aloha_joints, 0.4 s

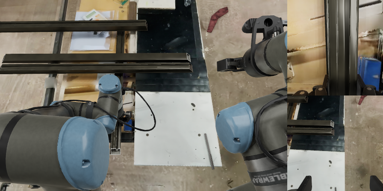R joints -72 -54 -112 -78 84 14, 374 -303 479, 48 1 -88, 3 -100 0, 88. L joints -95 -104 -133 -37 91 -5, 385 85 41, -4 0 -100, 0 -100 0, 41. Camera -27 -31 1052, 48 0 -88, -1 -100 0
[-1.654, -1.811, -2.328, -0.639, 1.583, -0.090, 0.47, -1.256, -0.944, -1.952, -1.356, 1.459, 0.243, 1.00]

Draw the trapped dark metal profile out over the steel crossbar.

[-1.673, -1.692, -2.502, -0.581, 1.582, -0.109, 0.01, -1.256, -0.944, -1.952, -1.356, 1.459, 0.243, 1.00]
